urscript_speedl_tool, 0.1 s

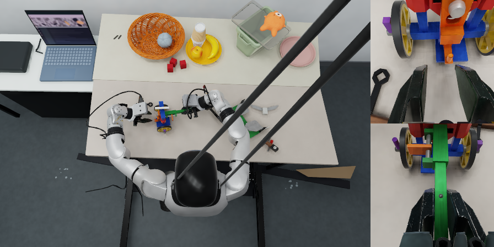R -2 966 372, -75 65 -13, -17 0 99, 11. L -155 996 356, 72 69 10, 13 1 -99, 29. Camera 1046, 1 95 31, 100 -1 0

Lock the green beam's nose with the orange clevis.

speedl(in_tool([-0.004, 0.000, 0.002, 0.00, 0.00, 0.00]), a=5) # right
rq_move(255) # right
speedl(in_tool([0.003, 0.001, 0.002, 0.00, 0.00, 0.00]), a=5) # left
rq_move(167) # left
